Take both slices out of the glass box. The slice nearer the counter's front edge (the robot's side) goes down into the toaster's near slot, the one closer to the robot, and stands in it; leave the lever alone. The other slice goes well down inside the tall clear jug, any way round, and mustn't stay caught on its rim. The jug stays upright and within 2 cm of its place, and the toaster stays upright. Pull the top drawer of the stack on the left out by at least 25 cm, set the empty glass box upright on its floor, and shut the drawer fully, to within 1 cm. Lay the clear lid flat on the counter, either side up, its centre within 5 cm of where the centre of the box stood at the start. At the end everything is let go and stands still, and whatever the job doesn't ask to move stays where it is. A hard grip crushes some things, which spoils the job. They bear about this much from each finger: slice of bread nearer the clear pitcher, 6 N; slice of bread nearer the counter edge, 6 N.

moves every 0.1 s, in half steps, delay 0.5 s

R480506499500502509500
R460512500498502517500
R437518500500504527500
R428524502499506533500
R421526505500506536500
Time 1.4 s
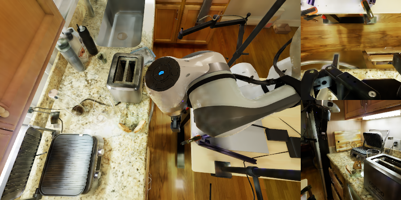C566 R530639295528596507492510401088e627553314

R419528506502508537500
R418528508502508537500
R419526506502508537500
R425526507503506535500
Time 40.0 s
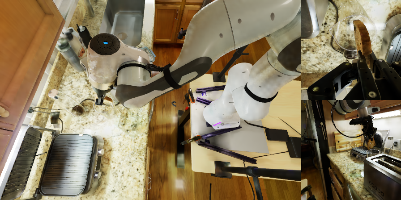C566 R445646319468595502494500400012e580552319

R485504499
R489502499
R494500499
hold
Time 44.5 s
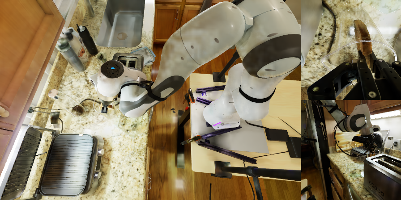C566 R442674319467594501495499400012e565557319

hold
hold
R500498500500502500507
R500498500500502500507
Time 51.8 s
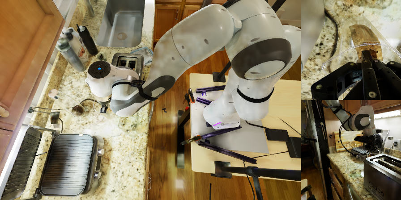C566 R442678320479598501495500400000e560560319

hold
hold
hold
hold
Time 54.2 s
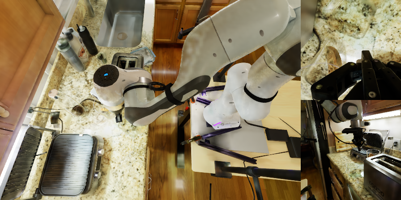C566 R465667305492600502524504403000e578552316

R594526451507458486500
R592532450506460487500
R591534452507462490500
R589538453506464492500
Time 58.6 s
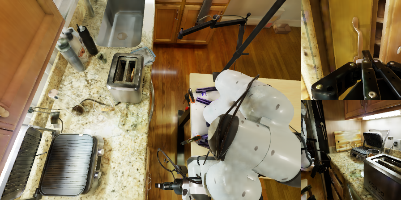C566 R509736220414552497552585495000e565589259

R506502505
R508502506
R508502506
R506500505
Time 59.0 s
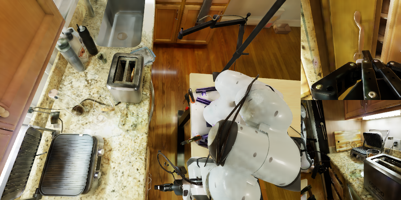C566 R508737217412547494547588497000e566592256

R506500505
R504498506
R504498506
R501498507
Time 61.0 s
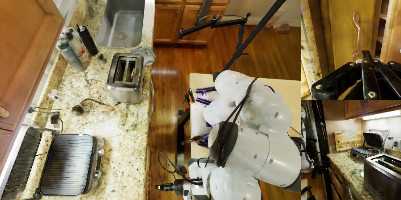C566 R508737218412547494547588497000e566593256

R449530499501498498524
R441538497501498498515
R445546493499498497506
R451550491
R459550488501498494500
R464546486501498494500
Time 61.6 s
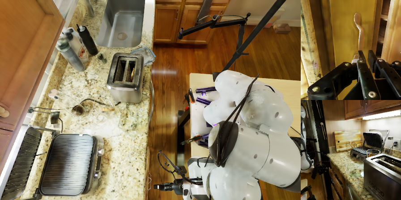C566 R507737219411546494546589497017e566593256

R471542487501496494500
R472538488501496494500
R472538488501496494500
R471538490501496494500
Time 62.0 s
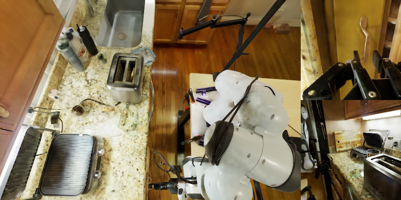C566 R501739219411544495545589497028e564595256

R470538489501496494500
R473536491503496495500
R479534492503496495500
R484532492503496495500
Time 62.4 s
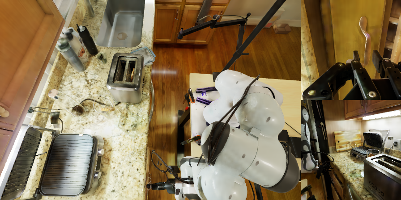C566 R498741219411545495545589497028e562598256

R488530492501496494500
R488530492501496494500
R488528492501496494500
R487526494
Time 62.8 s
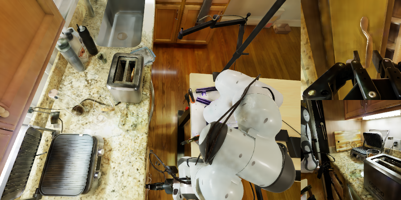C566 R495742219411545495545589496028e561599256

R490518497
R495510497
R501504498
R504498497
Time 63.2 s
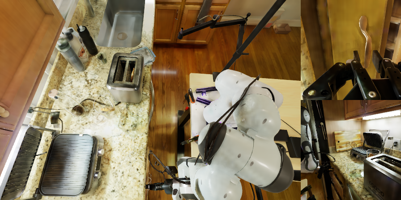C566 R495743218411545494546589497028e561600256

R505496498
R505496498
R505496498
R504496500
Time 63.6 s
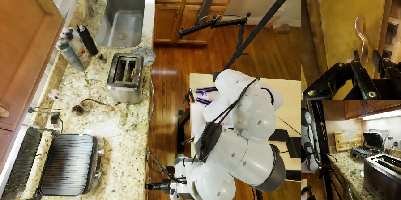C566 R493746218412547494547588498028e559602256

R503494499
R502494501
R502494501
R501494503
R501494503
R501494503
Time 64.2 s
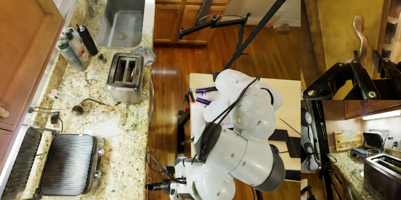C566 R494746217412547494548588498028e559602256

R501494503
R501494503
R501496503
R501496503
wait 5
R500500500501500503473
R500500500501500503473
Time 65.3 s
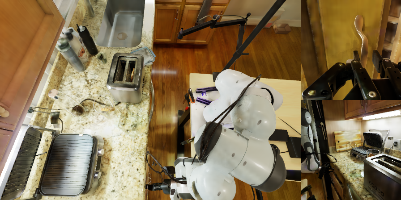C566 R494746217412547494548588498028e559602256

R500500500501500503476
R499502502500500500486
R499502502500500500488
R499502502500500500488
R499502502500500500488
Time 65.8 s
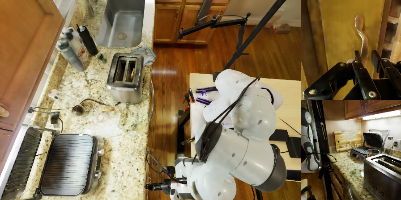C566 R494746217412547494547588498019e559601256

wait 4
R522502500
R545502500502502501490
R571504498503504495490
R594504496503506490490
R605504497505508476490
R605504497506510461490
R597506498507512450490
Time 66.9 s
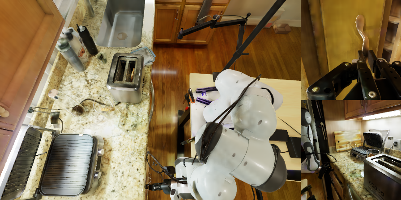C566 R494745217412547494547588498013e559601256

R589506498507512441490
R586508498508512439490
R588510499511512438491
R599510498512512441492
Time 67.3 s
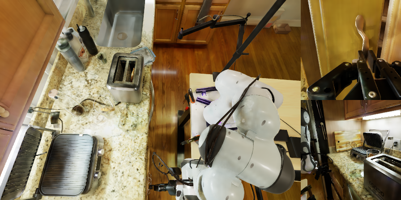C566 R503745217413549497549587497012e562600255

R611512498511514443493
R620514498510512449494
R626516499509510455495
R629516498508508462495
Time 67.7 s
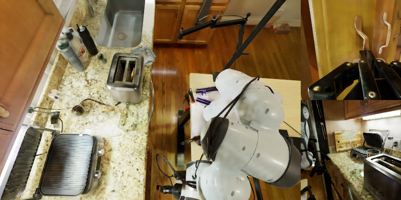C566 R513745216426567505567574497008e561593259

R629518498505506467495
R626518499505506471496
R623520499506506474496
R594520500505506478497
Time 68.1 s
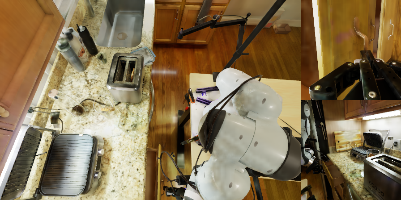C566 R524744216442580515581559497005e559589263

R587520501505506480497
R580520502504506484497
R575522502505504485498
R563522503505504487498
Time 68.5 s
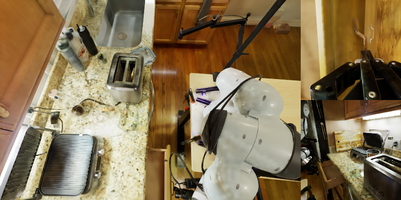C566 R539743215451585520586550497003e561588263

R561522504505504487498
R556522504504504488498
R552522504504504488498
R547522501503504490500
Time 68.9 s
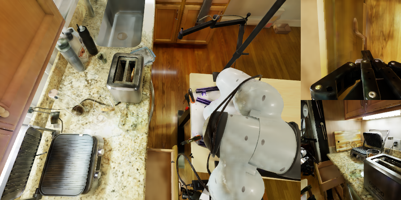C566 R548743214456587522589546496002e562587262

R532512489500504491500
R524502483498504495500
R522496479498504495500
R520496479497504496500
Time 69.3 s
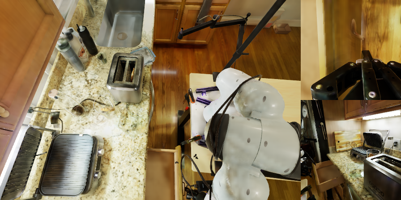C566 R555744215459588524590543497000e563587262

R514496480
R507496481
R505496482
R502496483
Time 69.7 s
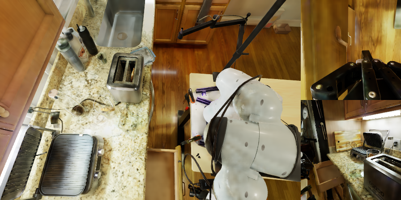C566 R560747217462589526591540497000e563589260

R500496482
R498498486
R496500489
R497500496
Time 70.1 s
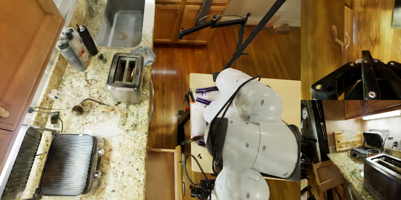C566 R562746217462589526592540497000e564589260

R498502499
hold
hold
hold
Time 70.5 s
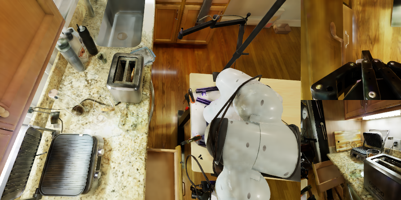C566 R562746215463589526592539496000e564589260

hold
hold
hold
hold
hold
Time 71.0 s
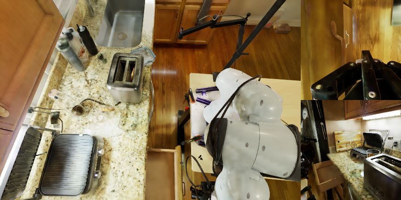C566 R562746215463589526592539495000e564589260

R484488496502500510522
R471476492502500519522
R459472488501500525518
R457470487499498529509
R466476487498498526500
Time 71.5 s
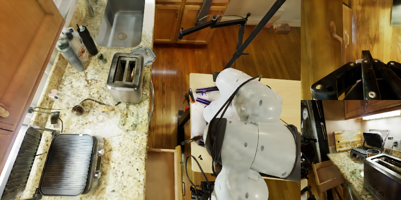C566 R562746215463589526592539495000e563589260

R472490493497498519500
R474500498495498513500
R476504499495498511500
R478510500496500509500
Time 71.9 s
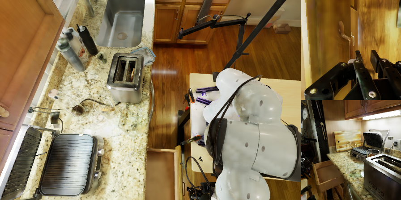C566 R558744214458586528589544496022e564589260

R484514501496500507500
R487516498495498506500
R487518498495498506500
R487518498496498504500
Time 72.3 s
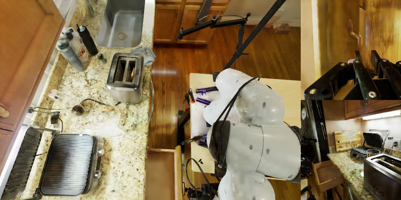C566 R555743214453583529586550497022e565590259

R488518496496500504500
R492514494494500504500
R494510490494498504500
R496508489494498504500
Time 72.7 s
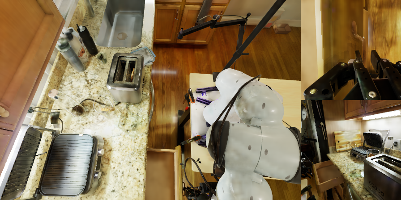C566 R553744215452583529586551497022e565590258

R496506489494498504500
R498506490494498504500
R497506492494498504500
R499506493495498502500
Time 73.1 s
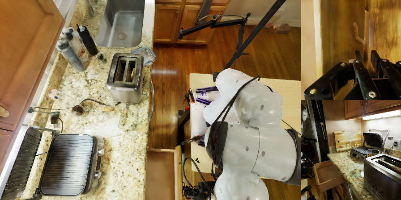C566 R552746216451582530586552497022e564591258

R500504496
hold
hold
hold
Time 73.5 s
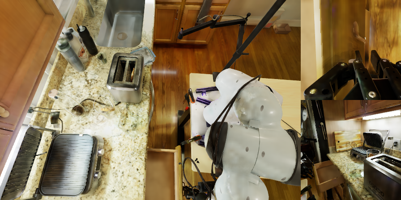C566 R552746216451582529585552497022e564592258

hold
hold
hold
R500498500500500500478
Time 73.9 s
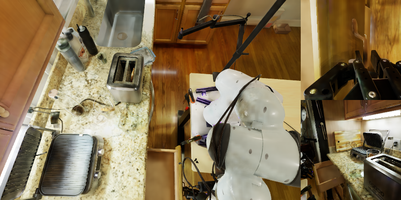C566 R552747215450582527585553496022e566592257

R500498500500500500478
R500498500500500500481
R500498500500500500490
R500498500500500500490
R500498500500500500490
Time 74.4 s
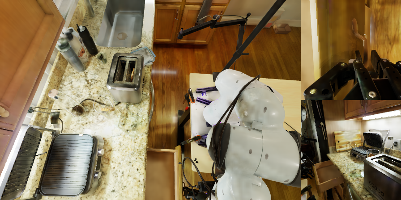C566 R552747215450582527585553496020e566592257

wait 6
R513498500499500497490
R528498498500500496490
R528498498
R538498499499500493490
R547498499500500491490
R553498497498500490490
R550498498498502490490
R548498497498502490490
R547498499498502490490
R546498498500502491490
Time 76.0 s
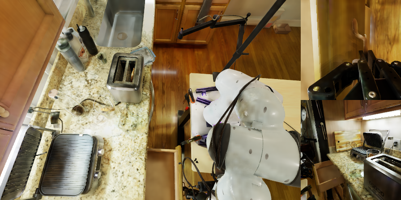C566 R552747215450582527585553496010e566592257

R547498499498502490490
R546498498500502491490
R540498500500502491490
R534498499500502491490
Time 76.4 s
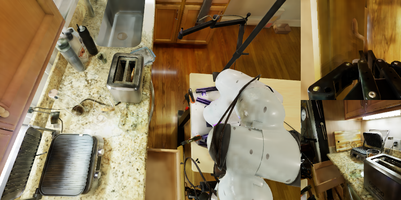C566 R555747215451583526586551496010e566592257

R530498499499502493490
R527498500499502493490
R525498499499502493490
R524498501501500494490
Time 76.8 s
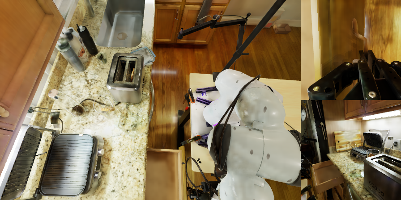C566 R558747214453584526587550496010e566591257

R518498500
R511498501
hold
R493498501
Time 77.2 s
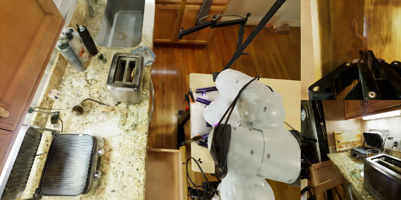C566 R559747214454585526587549496010e566591257

R490498502
R490498502
R490498502
R490498502
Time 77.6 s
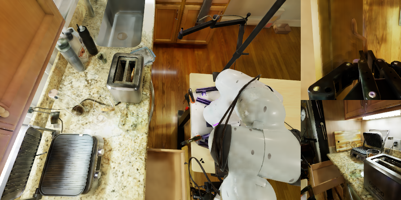C566 R563747214456586526588547495009e567591257

R490498502
R490498502
R490498502
R490498502
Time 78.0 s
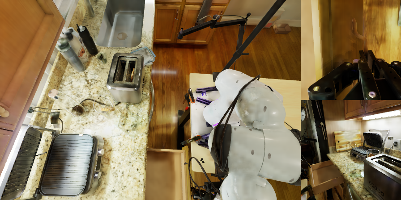C566 R563747214456586526589546496009e567591257

R490498502
R490498502
R490498502
R490498502
R490498502
R493498501
R493498501
R495498502
R495498502
R497498501499500502514
R502498501499500502507
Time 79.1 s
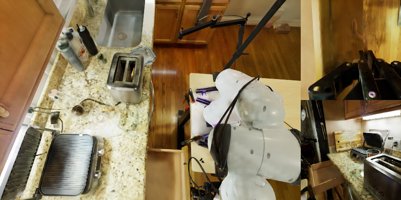C566 R563747214457586526589546496009e566591257

R504476502499500488506
R511456501498500472500
R510422512491498469500
R504390520484496470500
R494376535479494478500
R488376550479494485500
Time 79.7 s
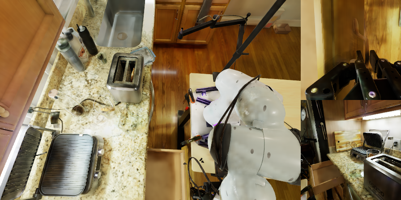C566 R562746214456586527589546496017e566590258

R478396561482498491500
R477416564485500495500
R478440565487504494500
R480456562489506495500
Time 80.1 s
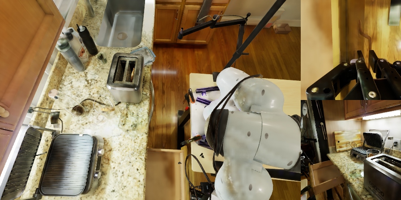C566 R561737214467592523594535496015e563582266

R476466557489508495500
R472470555489510495500
R468472551489510495500
R466472550489508495500
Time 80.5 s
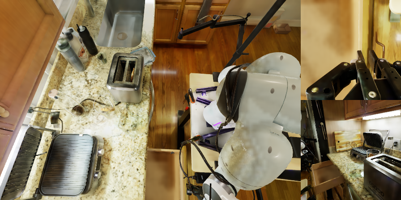C566 R552722223468593516594533494015e567567281

R464472549489508495500
R464472549488508496500
R463472546488508496500
R464474545487508495500
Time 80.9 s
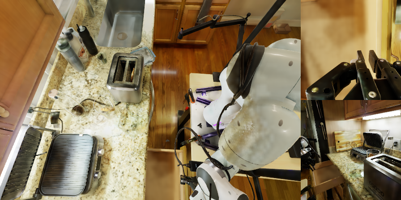C566 R544716234467593516593534489015e571561290

R462474544487508495500
R461474543487508498500
R461474543487508498500
R459472542487508498500
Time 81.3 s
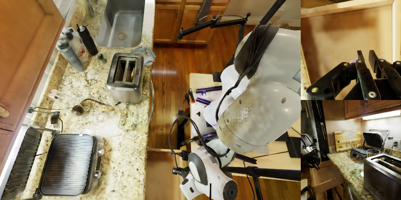C566 R534712244467593516592535484015e575557297

R461474543488508496500
R460474545487510495500
R461474543487510495500
R460474545487510495500
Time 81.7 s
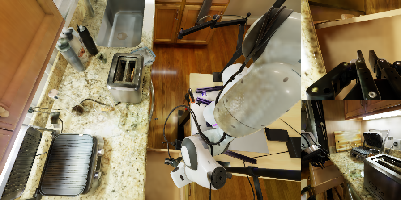C566 R525708254467593516591536478015e578554302

R460476545488512496500
R460476545488512496500
R460476545488512496500
R459476546488512496500
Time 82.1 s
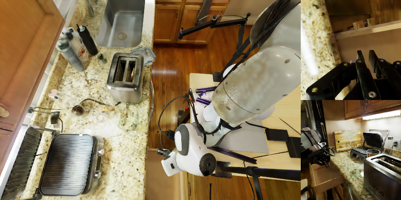C566 R516703264467593516589536472015e582552306

R458478548489512495500
R458478548489512495500
R473486527488508496500
R473488522490508497500
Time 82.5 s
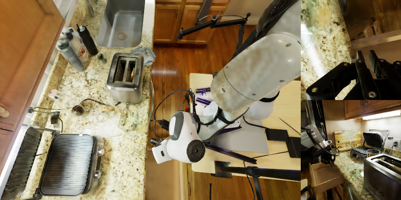C566 R508699274469594517587535465015e585551310

R473490518490508497500
R473490518490508497500
R477494511492504498500
R477494506494504499500
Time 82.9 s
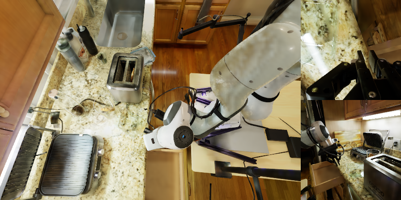C566 R501695285472594518585533458015e587550312

R477496502494504499500
R475496501494504499500
R475496501
R476498499
